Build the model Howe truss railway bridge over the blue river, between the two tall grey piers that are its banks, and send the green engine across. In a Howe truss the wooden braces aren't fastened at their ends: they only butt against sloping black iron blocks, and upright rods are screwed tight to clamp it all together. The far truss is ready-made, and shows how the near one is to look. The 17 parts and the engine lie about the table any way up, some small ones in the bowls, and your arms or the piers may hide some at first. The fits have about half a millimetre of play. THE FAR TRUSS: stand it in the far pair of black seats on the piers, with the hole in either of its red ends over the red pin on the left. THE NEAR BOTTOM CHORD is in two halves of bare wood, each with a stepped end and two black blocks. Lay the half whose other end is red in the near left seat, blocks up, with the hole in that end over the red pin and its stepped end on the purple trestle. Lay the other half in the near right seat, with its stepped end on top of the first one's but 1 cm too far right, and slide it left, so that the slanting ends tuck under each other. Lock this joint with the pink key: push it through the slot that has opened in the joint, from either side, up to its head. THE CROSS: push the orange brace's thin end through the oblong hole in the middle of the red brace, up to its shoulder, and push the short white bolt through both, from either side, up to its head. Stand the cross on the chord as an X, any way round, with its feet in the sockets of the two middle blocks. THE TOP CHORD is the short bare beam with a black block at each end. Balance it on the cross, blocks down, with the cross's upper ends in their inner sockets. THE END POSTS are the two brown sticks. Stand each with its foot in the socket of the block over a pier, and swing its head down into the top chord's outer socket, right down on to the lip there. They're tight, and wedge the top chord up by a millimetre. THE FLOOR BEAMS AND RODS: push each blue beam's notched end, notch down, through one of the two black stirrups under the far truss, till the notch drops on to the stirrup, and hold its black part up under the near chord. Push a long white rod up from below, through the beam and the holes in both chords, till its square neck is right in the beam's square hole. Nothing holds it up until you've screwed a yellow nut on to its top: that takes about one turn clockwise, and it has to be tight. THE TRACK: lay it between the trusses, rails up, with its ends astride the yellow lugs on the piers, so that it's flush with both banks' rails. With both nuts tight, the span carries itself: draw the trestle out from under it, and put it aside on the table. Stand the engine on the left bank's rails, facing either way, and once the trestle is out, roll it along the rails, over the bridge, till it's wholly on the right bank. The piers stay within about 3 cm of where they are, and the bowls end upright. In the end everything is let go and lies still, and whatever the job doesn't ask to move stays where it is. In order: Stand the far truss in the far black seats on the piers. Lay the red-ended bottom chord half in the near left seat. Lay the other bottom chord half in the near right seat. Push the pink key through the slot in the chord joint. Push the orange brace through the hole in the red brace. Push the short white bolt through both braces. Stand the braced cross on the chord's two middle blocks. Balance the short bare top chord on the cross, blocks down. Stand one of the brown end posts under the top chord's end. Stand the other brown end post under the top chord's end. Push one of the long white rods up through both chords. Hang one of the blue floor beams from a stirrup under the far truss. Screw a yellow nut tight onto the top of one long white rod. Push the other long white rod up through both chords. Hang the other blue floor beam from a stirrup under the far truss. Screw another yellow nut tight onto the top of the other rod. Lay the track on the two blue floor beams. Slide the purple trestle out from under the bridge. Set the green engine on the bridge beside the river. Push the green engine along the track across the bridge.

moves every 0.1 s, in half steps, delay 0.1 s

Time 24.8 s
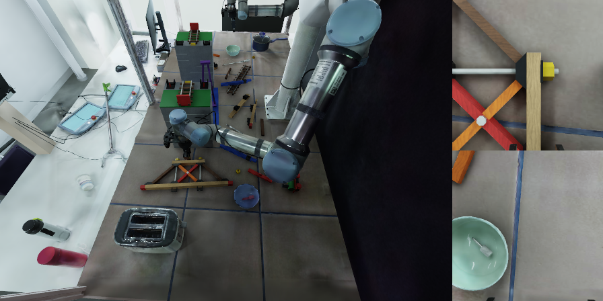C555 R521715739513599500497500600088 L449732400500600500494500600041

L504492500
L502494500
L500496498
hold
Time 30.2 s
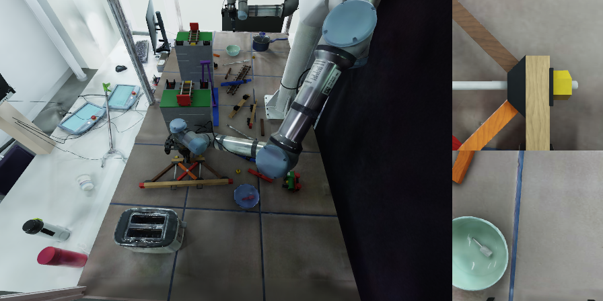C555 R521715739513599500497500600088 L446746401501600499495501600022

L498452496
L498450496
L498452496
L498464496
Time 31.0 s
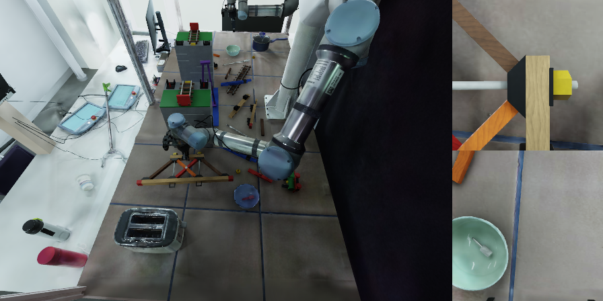C555 R521715739513599500497500600088 L446739401501600499495501600022

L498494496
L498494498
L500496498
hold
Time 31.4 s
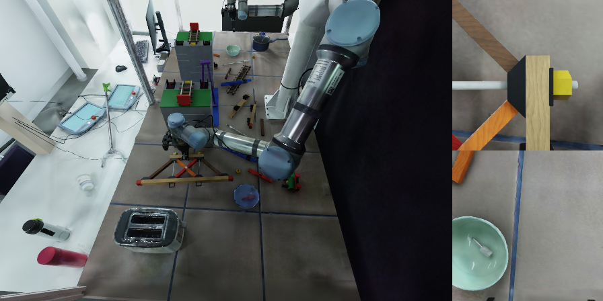C555 R521715739513599500497500600088 L445738400500600500495500600022

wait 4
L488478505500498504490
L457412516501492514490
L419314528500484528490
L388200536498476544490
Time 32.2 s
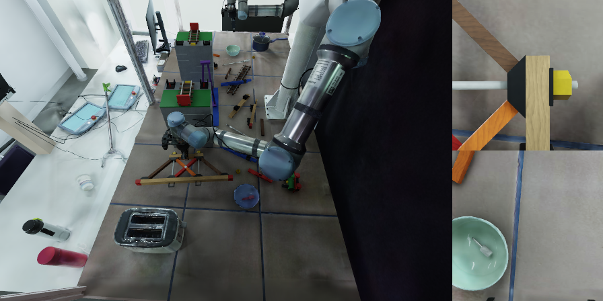C555 R521715739513599500497500600088 L444734401498600500494500600022

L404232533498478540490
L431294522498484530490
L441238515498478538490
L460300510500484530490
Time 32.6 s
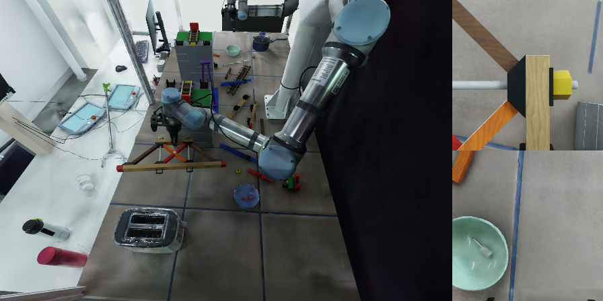C555 R521715739513599500497500600088 L432702405482598498484499599022

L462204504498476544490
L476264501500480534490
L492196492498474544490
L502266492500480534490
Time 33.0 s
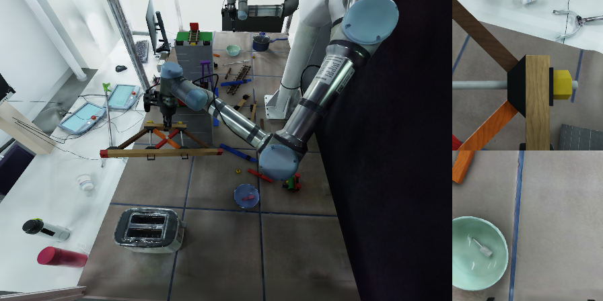C555 R521715739513599500497500600088 L427671405467594495476496597022

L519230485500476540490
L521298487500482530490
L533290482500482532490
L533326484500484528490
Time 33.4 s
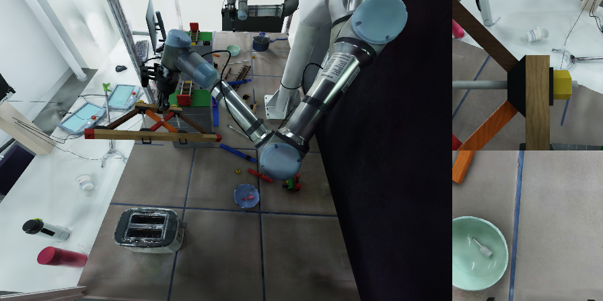C555 R521715739513599500497500600088 L429645404455589492469493595022

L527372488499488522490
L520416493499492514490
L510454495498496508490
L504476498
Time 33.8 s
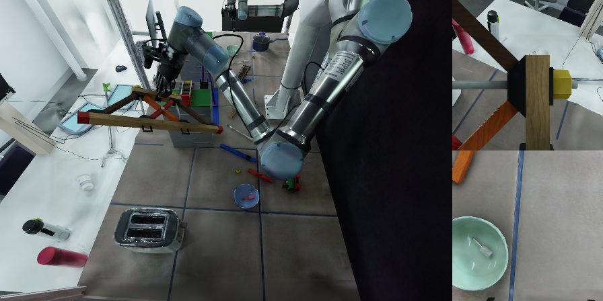C555 R521715739513599500497500600088 L432627402447584489464490593022

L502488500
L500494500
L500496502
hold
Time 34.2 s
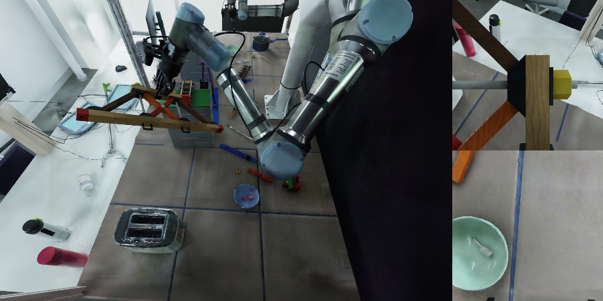C555 R521715739513599500497500600088 L433626402447584489464490593022

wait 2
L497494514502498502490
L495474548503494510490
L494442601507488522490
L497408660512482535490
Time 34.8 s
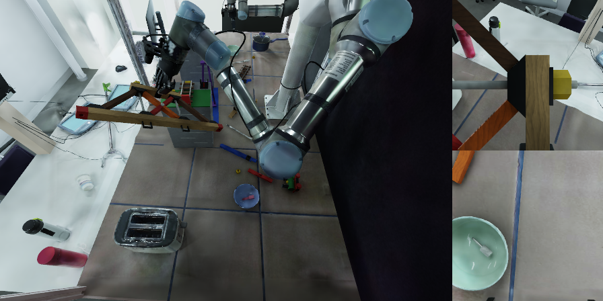C555 R521715739513599500497500600088 L432624405445582488463488592022

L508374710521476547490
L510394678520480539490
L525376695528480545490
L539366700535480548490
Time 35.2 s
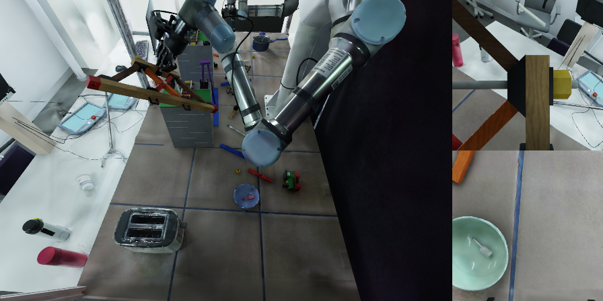C555 R521715739513599500497500600088 L432610427432573488458475587022

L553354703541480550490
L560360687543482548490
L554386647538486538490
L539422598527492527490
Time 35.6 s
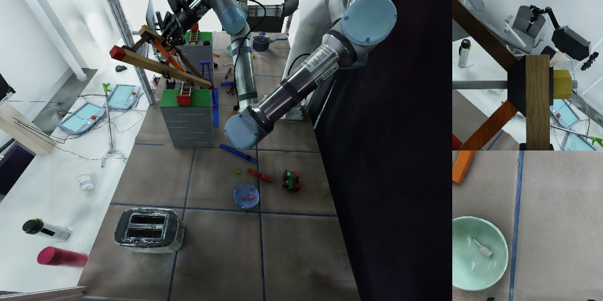C555 R521715739513599500497500600088 L437595448421561492458456579022

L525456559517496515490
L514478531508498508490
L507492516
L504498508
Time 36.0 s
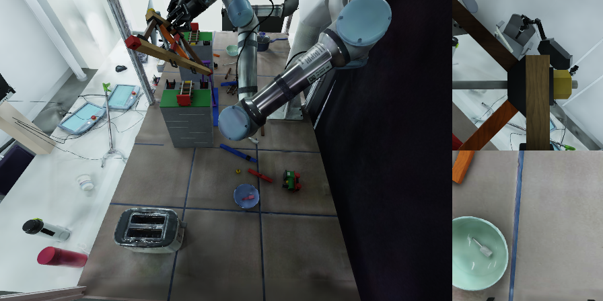C555 R521715739513599500497500600088 L441587457416554495460445574022

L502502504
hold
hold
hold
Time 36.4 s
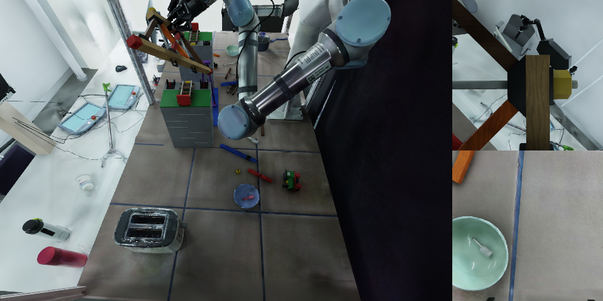C555 R521715739513599500497500600088 L441587458416554495461445573022

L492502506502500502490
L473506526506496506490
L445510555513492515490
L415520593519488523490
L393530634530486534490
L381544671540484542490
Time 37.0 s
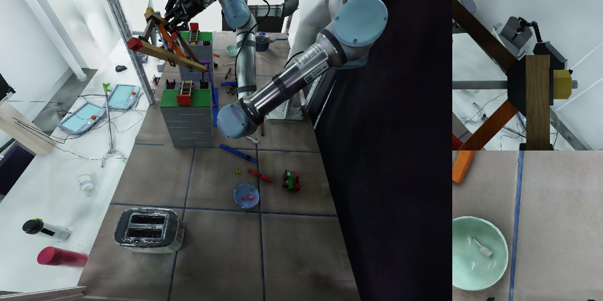C555 R521715739513599500497500600088 L434589465412548495462438569022

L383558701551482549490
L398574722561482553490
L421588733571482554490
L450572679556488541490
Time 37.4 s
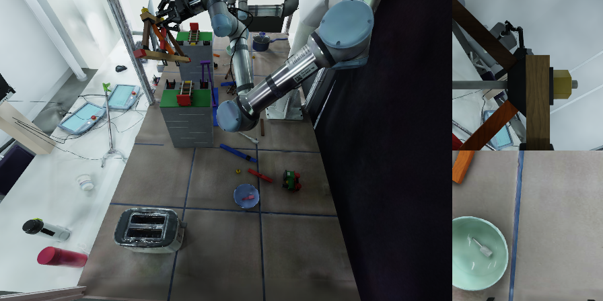C555 R521715739513599500497500600088 L422595486406533496471421553022

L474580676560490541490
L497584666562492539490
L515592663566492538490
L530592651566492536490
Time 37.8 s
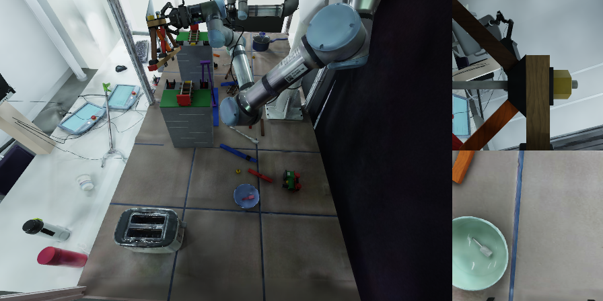C555 R521715739513599500497500600088 L417605509401516498484406530022

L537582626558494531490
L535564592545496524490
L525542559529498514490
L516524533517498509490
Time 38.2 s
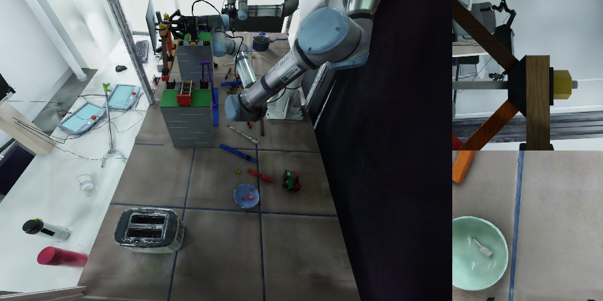C555 R521715739513599500497500600088 L421615526400502498498400504022

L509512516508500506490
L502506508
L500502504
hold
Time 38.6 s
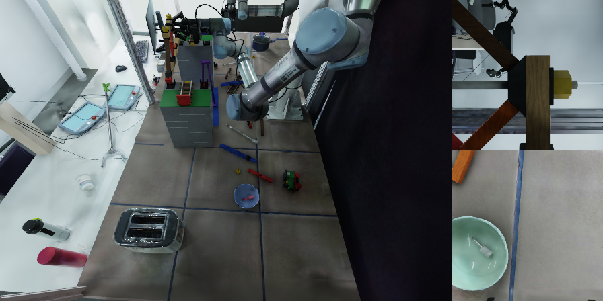C555 R521715739513599500497500600088 L422617528400500497500400500022

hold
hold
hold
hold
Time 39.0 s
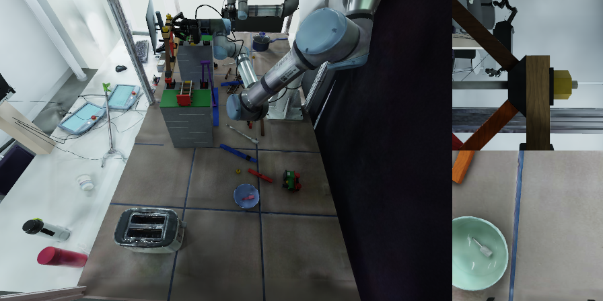C555 R521715739513599500497500600088 L422617528400500498500400500022

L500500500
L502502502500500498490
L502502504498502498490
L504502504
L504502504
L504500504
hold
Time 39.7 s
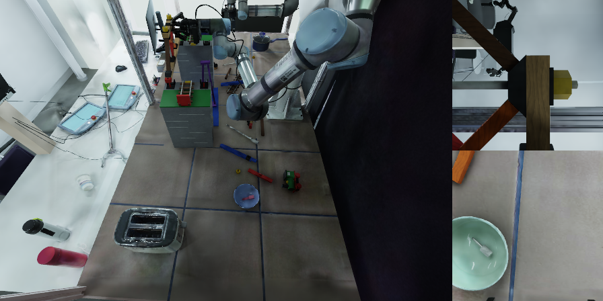C555 R521715739513599500497500600088 L422617529400500498500400501022

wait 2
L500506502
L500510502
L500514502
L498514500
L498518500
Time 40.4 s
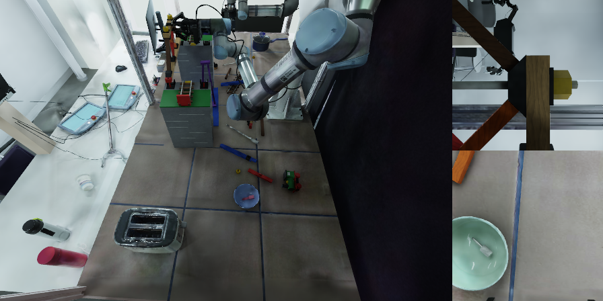C555 R521715739513599500497500600088 L423618529400500499500400501022

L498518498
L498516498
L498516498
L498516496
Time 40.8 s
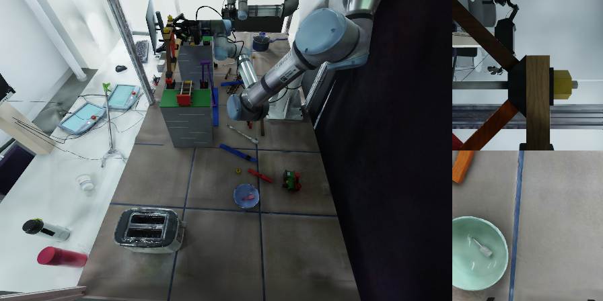C555 R521715739513599500497500600088 L423619530400500499500400501022

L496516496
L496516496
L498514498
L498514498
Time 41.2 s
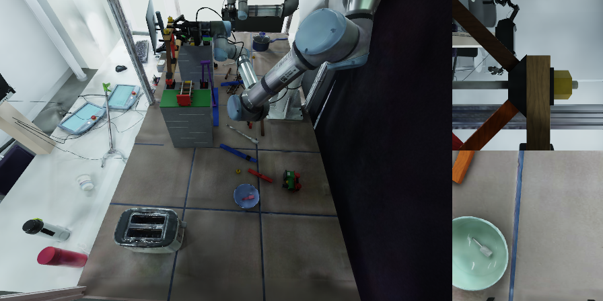C555 R521715739513599500497500600088 L423621529400500499500400501022

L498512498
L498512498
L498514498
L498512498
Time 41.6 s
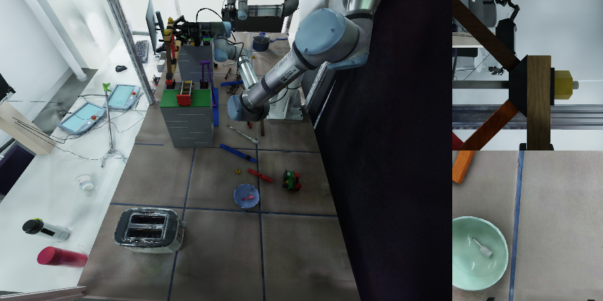C555 R521715739513599500497500600088 L423621529400500499500400501022

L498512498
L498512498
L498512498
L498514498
